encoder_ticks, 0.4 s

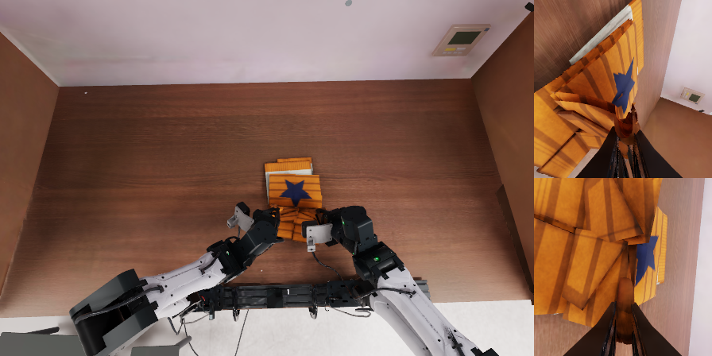R joints 22 43 14 -14 -6 -77, 220 -137 86, 63 38 -68, 71 6 70, 12. L joints -59 75 22 17 -20 -114, 227 -7 102, 70 -48 -54, 55 -14 83, 12. Camera 27 30 901, 36 -2 -93, -3 -100 1
2300,2536,2203,1892,1983,1169,12,1381,2897,2304,2245,1820,748,12

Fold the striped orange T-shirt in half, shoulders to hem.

2353,2430,2149,1861,2015,1224,0,1316,2928,2246,2310,1755,738,0
